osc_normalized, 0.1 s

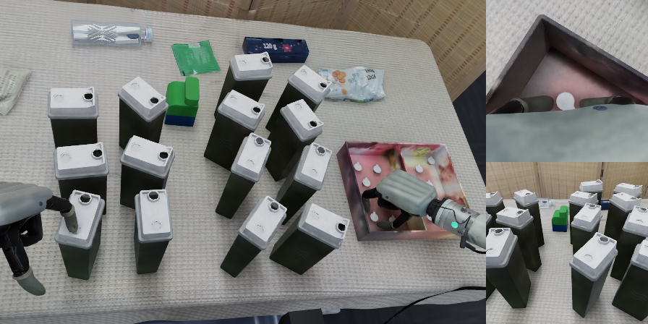R 337 -368 10, -21 36 -91, 86 51 0, 28, tips -13 97 120, -29 119 145, -31 81 89, -41 86 70, -56 84 59. L 211 263 221, -46 -52 -72, 89 -31 -34, 94, tips -11 71 140, -2 152 148, 13 80 96, 28 85 79, 41 88 63. Camera -5 199 853, 47 -28 -83, -14 -96 25

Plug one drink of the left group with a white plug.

[0.003, -0.001, 0.014, 0.002, -0.001, -0.004, 0.45, 0.000, 0.000, 0.000, 0.000, 0.000, 0.000, 0.000, 0.000, 0.000, 0.000, 0.000, 0.000, 0.000, 0.000, 0.000, 0.000, 0.000, 0.000, 0.000, 0.000, 0.000, -1.00, 0.000, 0.000, 0.000, 0.000, 0.000, 0.000, 0.000, 0.000, 0.000, 0.000, 0.000, 0.000, 0.000, 0.000, 0.000]
